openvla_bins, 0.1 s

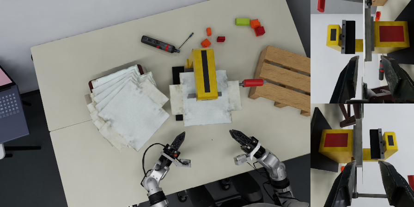R 295 108 1099, -78 -62 8, 0 -14 -99, 34. L 106 119 1111, 56 -82 13, 0 16 99, 34. Camera 1261, 0 -14 -99

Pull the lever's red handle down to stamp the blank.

134 125 117 127 128 130 107 119 133 128 127 127 118 107
